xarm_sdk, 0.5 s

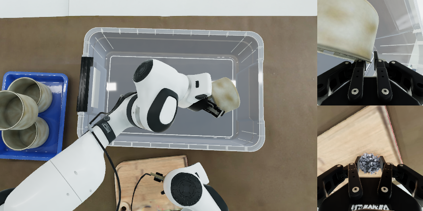R 280 -45 25, -17 6 -98, -34 -94 0, 47. L 533 -205 99, -24 -71 -66, -56 -46 69, 17. Camera 467 -14 861, 11 2 -99, 0 -100 -2
right.set_servo_cartesian([279.7, -45.5, 24.5, 179.7, 10.3, -19.9])
right.set_gripper_position(458)
left.set_servo_cartesian([532.7, -204.7, 99.3, 133.8, -16.4, -34.0])
left.set_gripper_position(166)

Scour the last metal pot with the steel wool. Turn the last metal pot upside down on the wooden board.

right.set_servo_cartesian([278.6, -43.7, 24.1, 180.0, 10.1, -19.9])
right.set_gripper_position(0)
left.set_servo_cartesian([528.1, -206.9, 120.9, 133.6, -15.9, -34.0])
left.set_gripper_position(0)
